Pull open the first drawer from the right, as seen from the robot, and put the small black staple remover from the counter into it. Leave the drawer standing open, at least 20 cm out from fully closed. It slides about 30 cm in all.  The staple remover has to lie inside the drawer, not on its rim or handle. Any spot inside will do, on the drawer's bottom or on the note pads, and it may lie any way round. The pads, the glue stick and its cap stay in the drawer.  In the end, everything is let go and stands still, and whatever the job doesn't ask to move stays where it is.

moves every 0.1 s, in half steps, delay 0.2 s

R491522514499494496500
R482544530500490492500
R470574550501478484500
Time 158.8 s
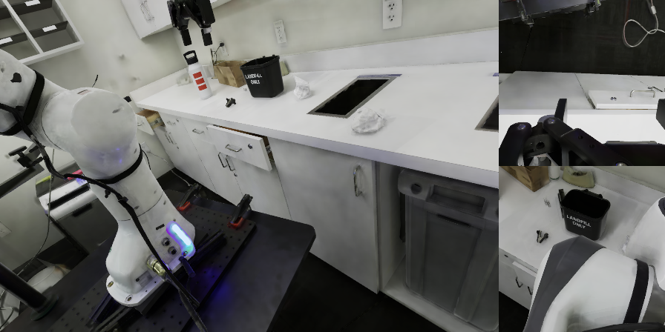C531 R461511425485599505431486571088e399442327

R460596562501466477500
R452618572501456469500
R449628577500450463500
R446636579501446459500
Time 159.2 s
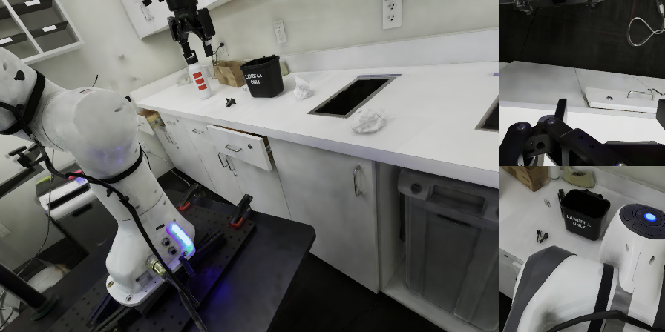C531 R457520433492600504423491563088e399441329

R444640584501442459500
R445642586501440459491
R445644588501440459491
R444644590501442459483
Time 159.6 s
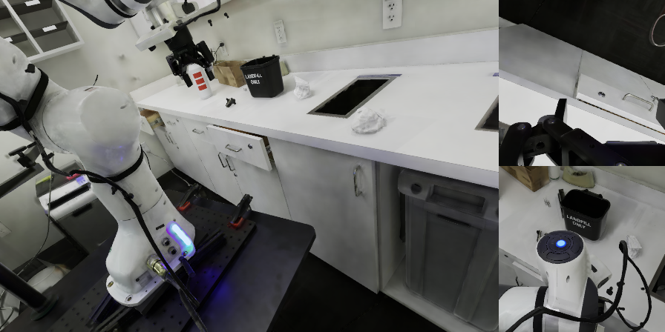C531 R449539446511599505409508541087e401439335

R440646593502442461490
R444640592500446463482
R460606570501462477490
R464596569501466484492
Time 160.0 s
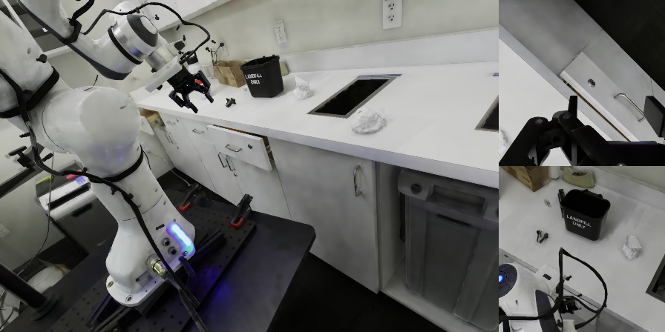C531 R440560458532594512406531511068e405437351

R475566565502474489500
R471576576502470483490
R473564565503476487490
R466588577504470479490
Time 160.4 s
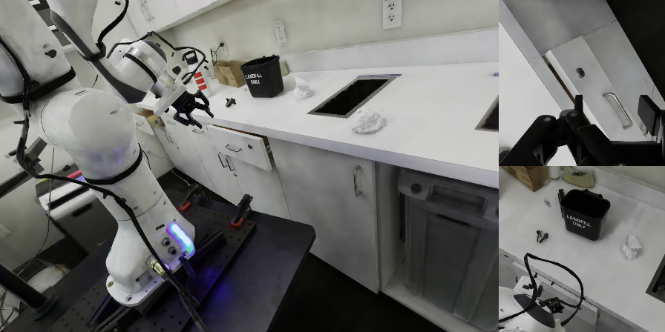C531 R435574466541590518410542492058e413438369

R464610590502462473489
R457632605503454467490
R458648616503450465485
R465658620503450465493
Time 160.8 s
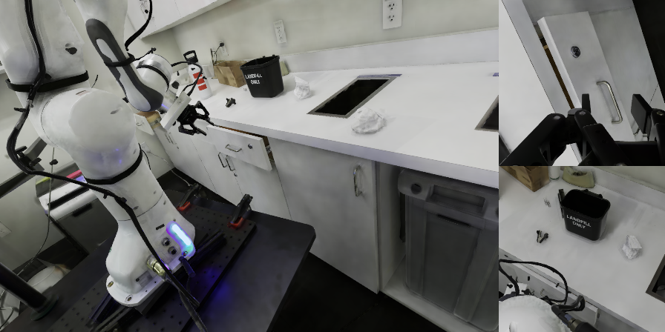C531 R431585475547584528419554476042e423444385

R492654612501456469495
R515644605502462471500
R538620590502476481500
R550600579502488489500
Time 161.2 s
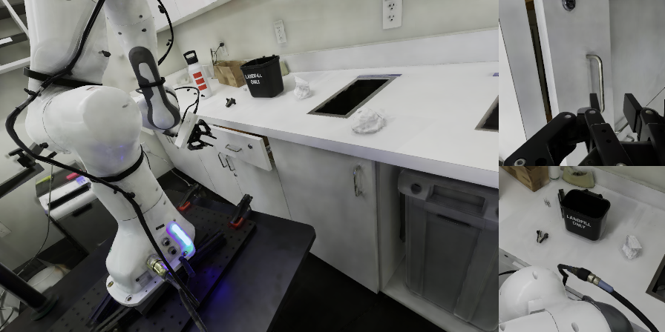C531 R426606489552575542439566457031e430460407

R549576567503496495500
R545558558
R531542547
R522532536
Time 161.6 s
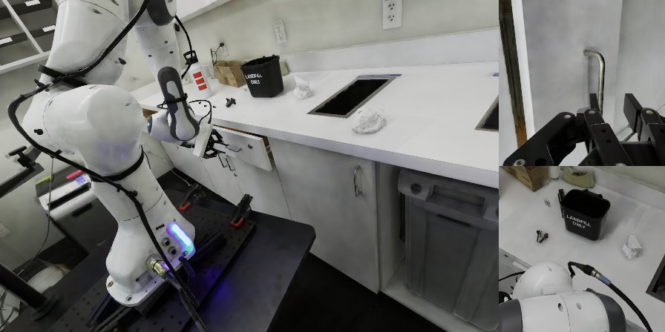C531 R433621499553572545445569454031e434475419

R511520524
R506510517
R501504512
R500500508
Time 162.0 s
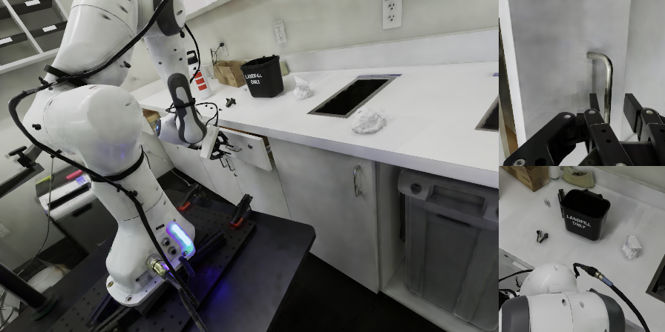C531 R437626503554571545445570455031e436480421

R499498506
R499498506
R499500504
hold
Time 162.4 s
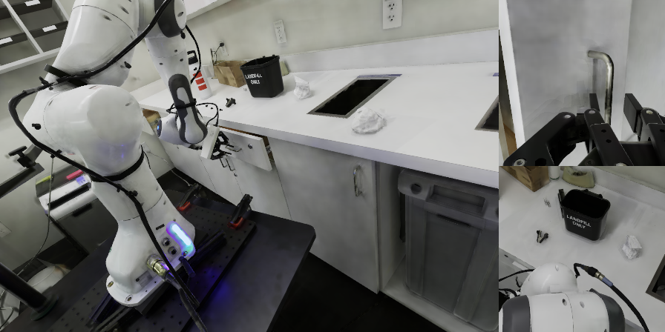C531 R437626503554571546445570455031e436481422

hold
hold
hold
hold
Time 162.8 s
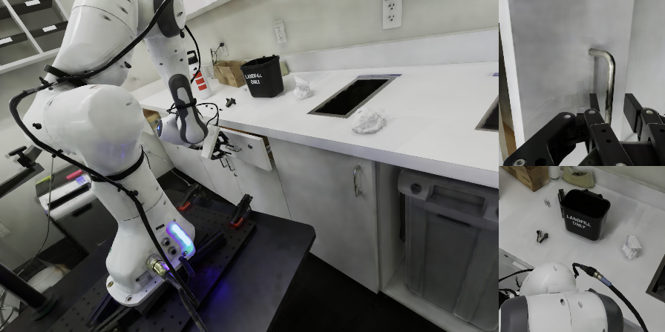C531 R437627504553571546446570454031e436481422

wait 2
R507504503500500500495
R514510507500500500495
R512510508
R510510506
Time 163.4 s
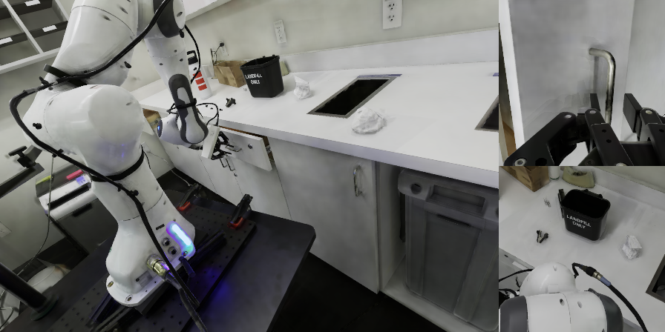C531 R437627504553571546446571454028e436481422

R503510503
R498508500
R498508500498500500493
R498506500498500500493
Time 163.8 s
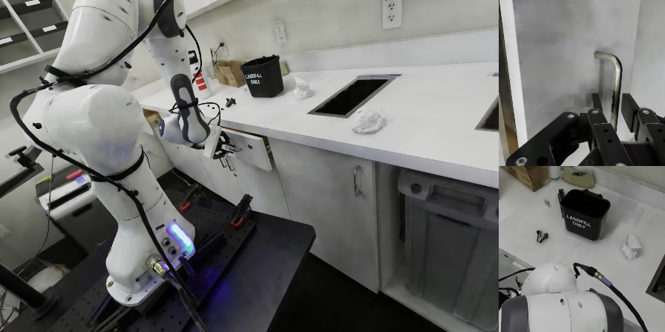C531 R439627505553571547447571454026e436482422

R498506500500500500476
R498504500500502500481
R498502500500502500484
R500500500500502500492
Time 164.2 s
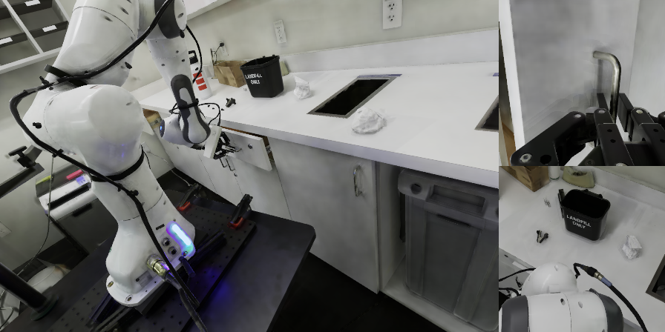C531 R439628505553571546447570453012e436482422

R500500500500502500492
R500500500500502500492
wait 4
R490500492
R480500482
R460500466
R440500450
R415500428
R392500409
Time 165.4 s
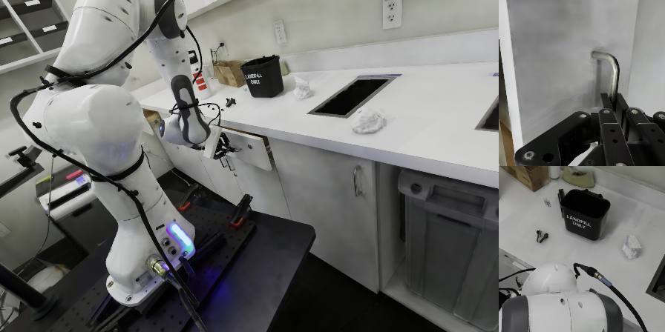C531 R438628505553571546447571453009e436482423

R377500394
R367500388
R367500386
R369500387
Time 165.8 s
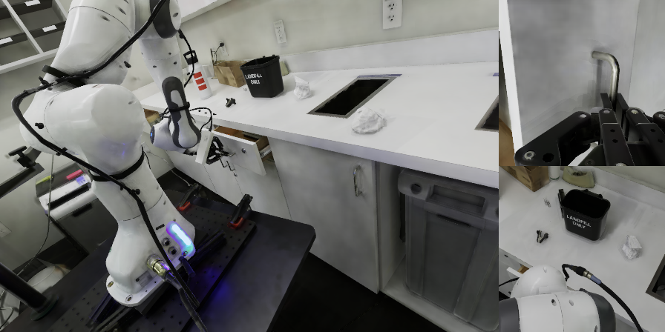C531 R430628497555570546448572454009e432480423

R374500392
R379500397
R390500407
R400500417
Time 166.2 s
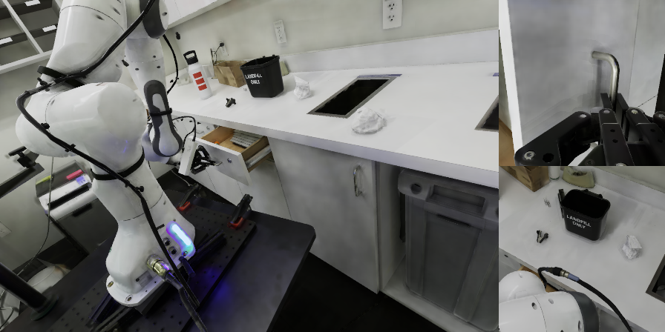C531 R415628484555570546448572454009e424478423

R418500432
R432500443
R450500460
R465500473
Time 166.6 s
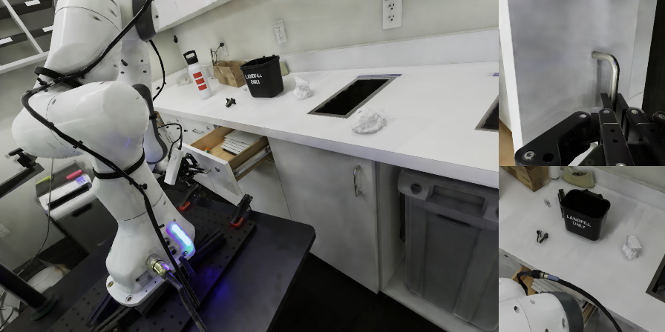C531 R404628474555570546448572454009e419477423

R473500481
R478500484
R478500484
R478500484
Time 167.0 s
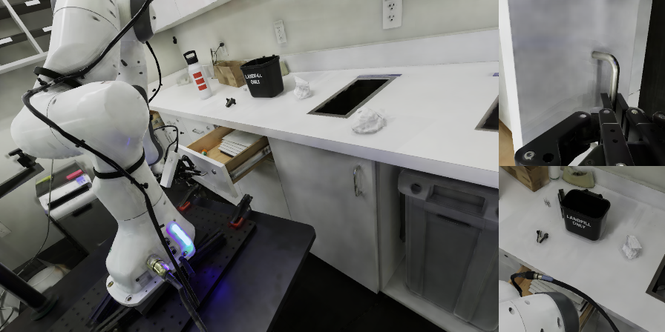C531 R401628472555570546448572454009e417477423

R478500484
R478500484
R478498484501500504514
R478498482501500504513
R473494479501500504516
R477486480500500502508
R476464473
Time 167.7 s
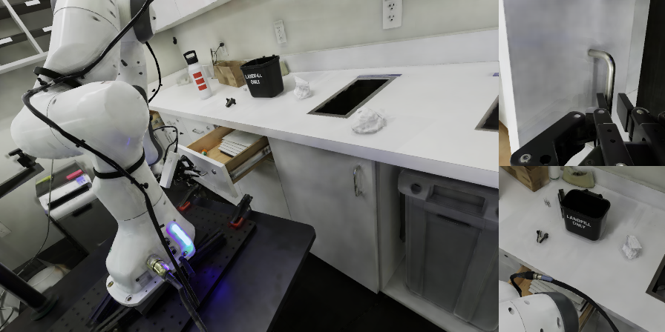C531 R400628472554571546447571453020e417477423

R469444462
R472400465503506503500
R483362469504510507500
R515324493510526516500
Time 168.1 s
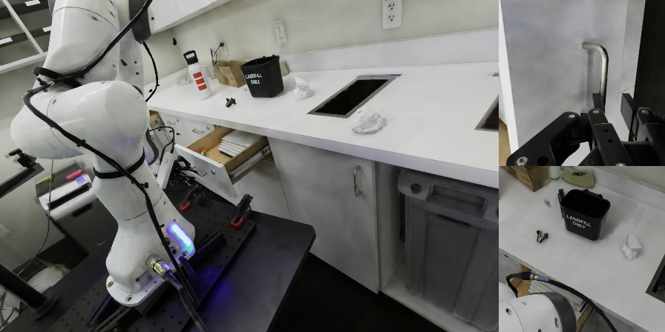C531 R395626470553572545446570453025e416475421

R546300515514540526500
R577298545515552533512
R593306562518556535512
R604334584518558537525
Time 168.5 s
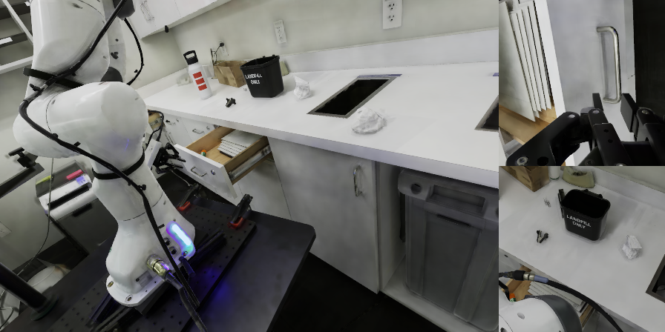C531 R391607472551576540432564465026e416461410

R603364596518558537516
R597400618516558537530
R594430633517558539523
R593454646515558542527
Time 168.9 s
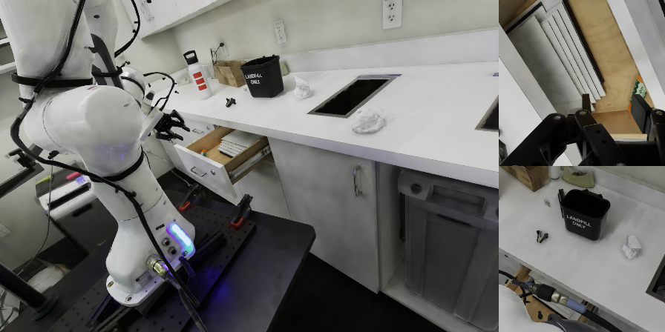C531 R404583486545583534413550494049e421448394

R590472652514560544518
R589486657512560546510
R587492663513560548500
R585498668513558548500
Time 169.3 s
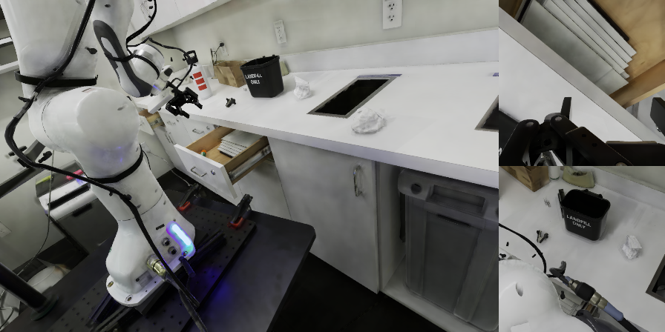C531 R417572508538588530408530526080e427450396

R586502670513558548500
R588514669509548541500
R590524669505540532500
R582540650500526520500
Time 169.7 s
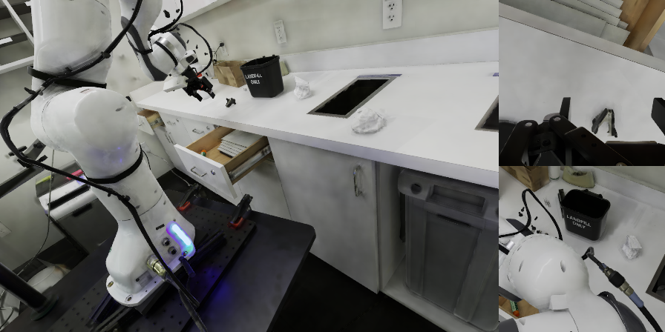C531 R430569532525592529416505554081e435461407

R570552636496514511500
R549556604493508506500
R538554580492504502500
R525538548492504502500
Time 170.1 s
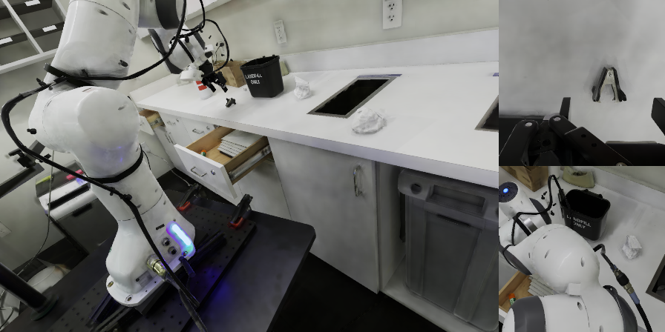C531 R441572553518593531424494564081e440478419

R520522524494502501500
R518510508494502499500
R518504496494502499500
R516502490492502500500
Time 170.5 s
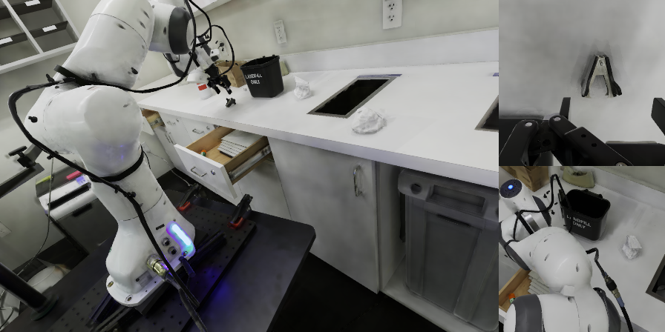C531 R443577562517594531424493565081e438490425

R516504488492502500500
R512506489494502499500
R509506494
R503506495
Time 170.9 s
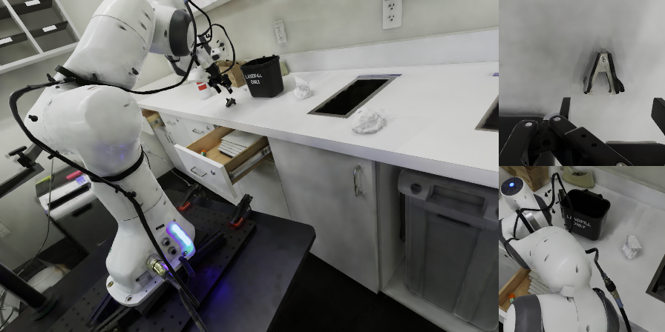C531 R445577561518594529424494565081e438491426

R500504498
hold
hold
hold
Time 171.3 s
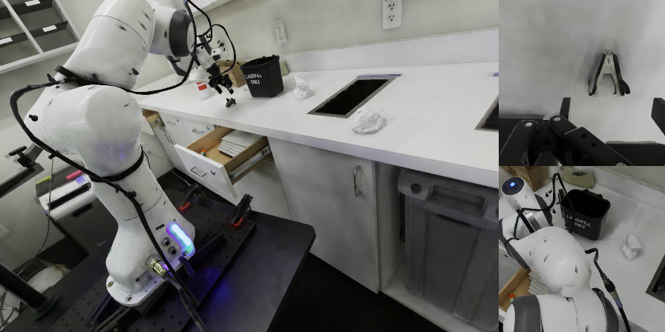C531 R445578561518594528425495566081e437492426

hold
R502522510501500496500
R504546520502502491500
R508564527503502493500
R509572531503502495500
R511560530505502497500
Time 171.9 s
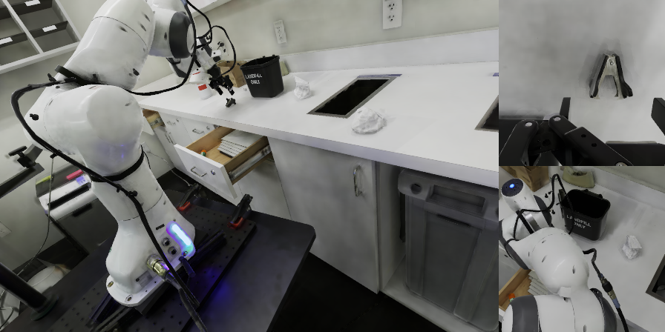C531 R446580561520594527425497566081e436494427

R514544528505500497500
R513524524505500497500
R511508520507498496500
R508502517505498497500
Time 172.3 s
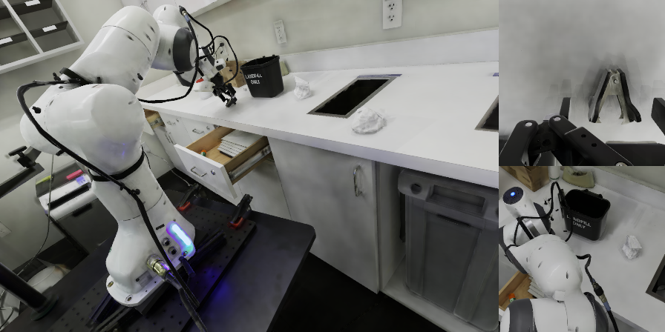C531 R446590563521594526425498566081e434501430

R507500513505498497500
R506500511505498497494
R506502509505500497494
R506502509503500497460
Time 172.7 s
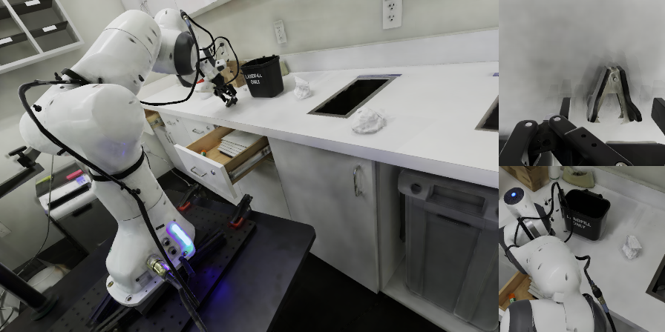C531 R446590564521594527425498566080e434504430

R506504509504500499460
R504502507504500499460
R501502506504500499460
R500500502502500502460
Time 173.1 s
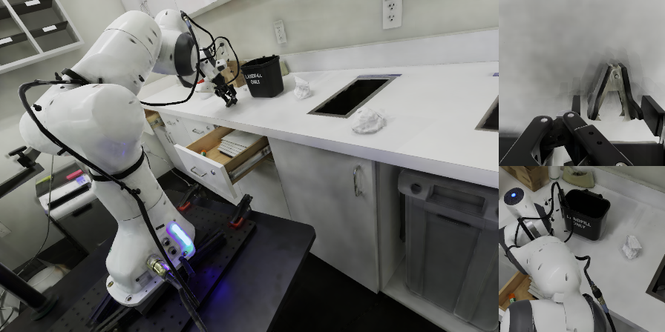C531 R447590565522594528425498566058e434504430

R500500498500502502460
R500500498500502502460
R500500498500502502460
hold
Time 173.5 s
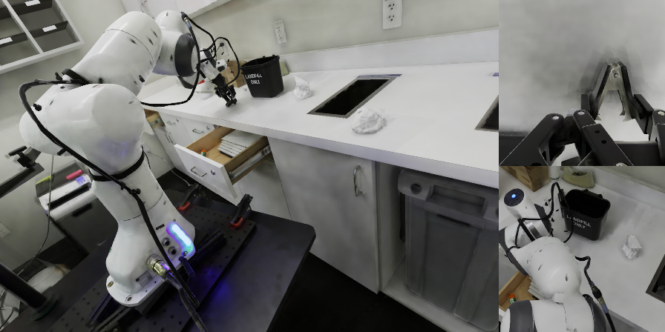C531 R447590566522593529424497565047e434505430

hold
hold
hold
hold
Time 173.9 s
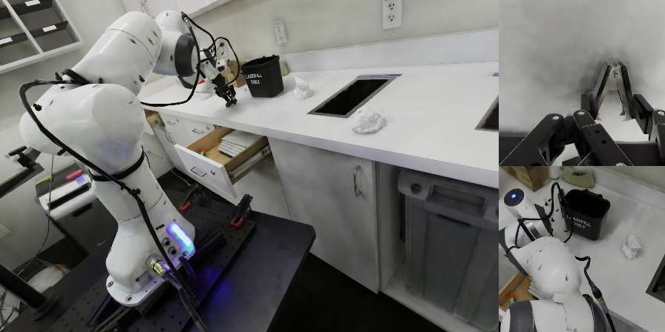C531 R447590566522593529425497566047e434505430

hold
hold
R497500497
R497500497
R497502497
R497500497
R497500497
R497500497
R497500497
R497500497
R497500497
R497500497
R499500496
R499500496
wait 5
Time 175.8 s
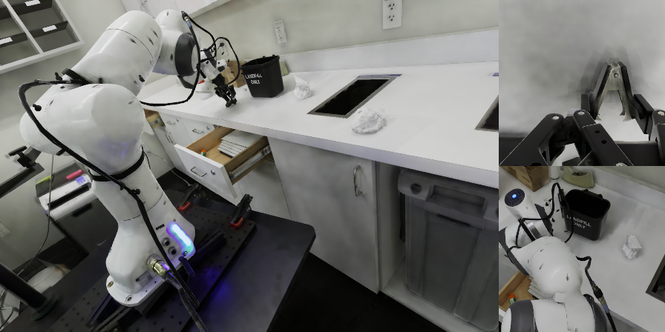C531 R447590566521593529425497566047e434504430

R501480494
R497460488
R492434471
R487412458498502500490
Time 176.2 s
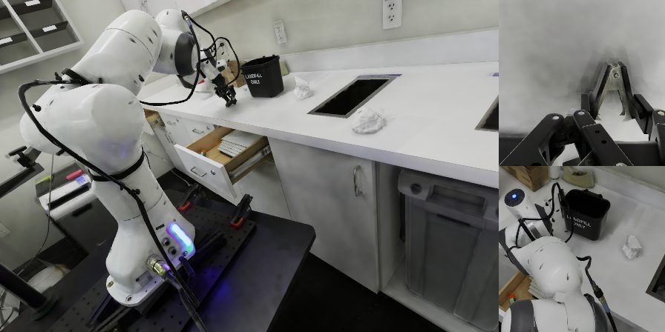C531 R447590565521593529425497566047e435503430

R477414421497502503490
R470424390493500504490
R460448355491500504490
R458468333491500506490
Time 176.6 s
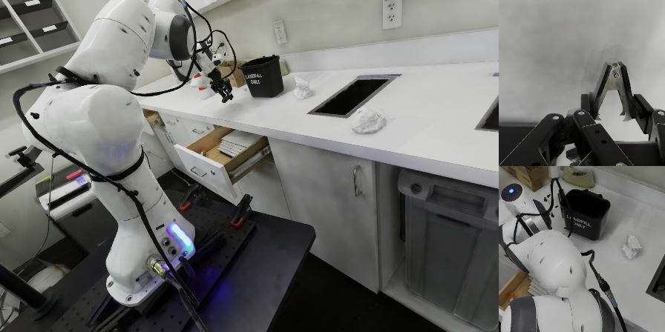C531 R444582560520594528425496566047e437492426

R452484316489500506490
R445500301487500507490
R439510296487498505490
R439508304489500506490
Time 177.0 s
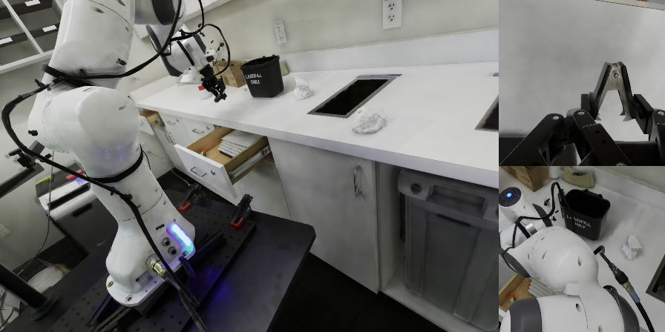C531 R439576541516596525425495566047e439472415

R448512327493500506490
R455518348495500505490
R464548383497500505490
R467576413499500506490
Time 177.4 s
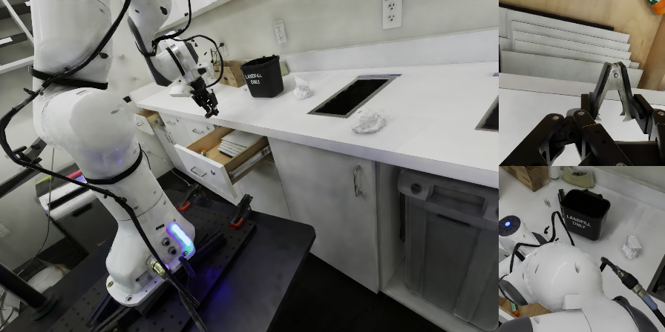C531 R430583511511598516425498566047e438458403

R477604460
R487624497505498503490
R490634529506498501490
R488640550506496501490
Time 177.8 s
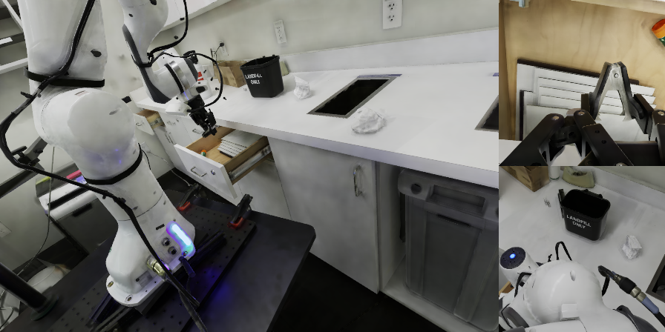C531 R426597491509599511426499567047e437456400

R489630564508496500490
R493620573510496498490
R497600579509496496490
R498584576509496496490
